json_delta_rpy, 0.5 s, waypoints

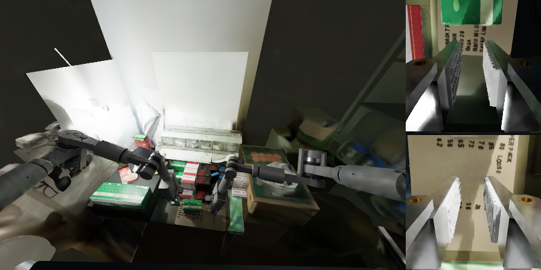R 393 -40 58, 1 21 -98, 100 -7 -1, 20. L 404 137 118, -1 -15 -99, -100 5 0, 18. Base. Camera 55 -2 804, 81 1 -58, 2 -100 0

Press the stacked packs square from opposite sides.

{"right": {"position": {"x": 0.4, "y": 10.2, "z": -4.5}, "rotation": {"roll": 0.0, "pitch": -0.1, "yaw": 0.1}, "grip": 0.26}, "left": {"position": {"x": -1.6, "y": 1.8, "z": -27.4}, "rotation": {"roll": -3.3, "pitch": -0.1, "yaw": -0.1}, "grip": 0.25}}
